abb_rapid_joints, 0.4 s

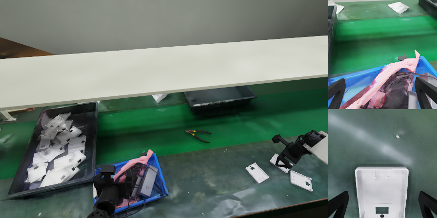R joints -26 -57 41 63 -9 -39 53, 571 -552 30, 13 11 -99, 62 -78 -1, 88. L joints -31 3 3 -126 4 27 1, 441 242 180, 92 -1 -38, -1 -100 0, 89. Torso joints -240. Base. Camera 156 60 808, 71 0 -70, -1 -100 0
T_ROB_R: MoveAbsJ [-26.2,-56.6,41.1,63.4,-9.4,-38.8,52.6], vmax, fine, tool0;
T_ROB_R: g_MoveTo 88.5;
T_ROB_L: MoveAbsJ [-31.5,3.1,2.7,-125.8,3.6,27.0,1.2], vmax, fine, tool0;
T_ROB_L: g_MoveTo 89.1;
Set_torso [-240.0];
Set_base [0.0,0.0,0.0];

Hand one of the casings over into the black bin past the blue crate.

T_ROB_R: MoveAbsJ [-26.2,-55.7,41.3,61.9,-9.1,-37.8,52.1], vmax, fine, tool0;
T_ROB_R: g_MoveTo 86.7;
